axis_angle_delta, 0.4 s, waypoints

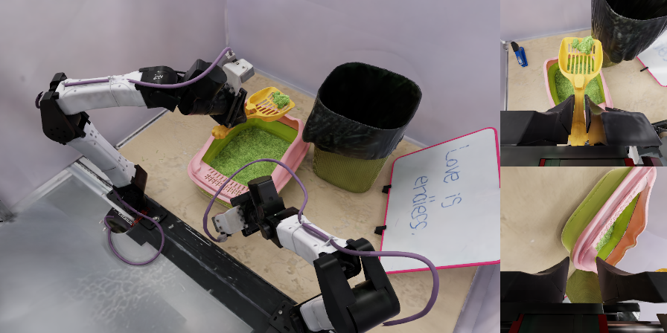R 185 -9 95, 29 65 -70, 28 64 72, 52. L 266 108 291, 85 -18 -50, -20 -98 1, 22. Camera -272 -337 938, 50 39 -78, 61 -79 0

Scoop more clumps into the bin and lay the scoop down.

right position: 0.0 0.1 0.0; rotation: -0.02 0.83 0.56 0.5; gripper: 4.6
left position: -1.4 0.2 5.5; rotation: 0.01 -0.37 -0.93 8.1; gripper: 0.0
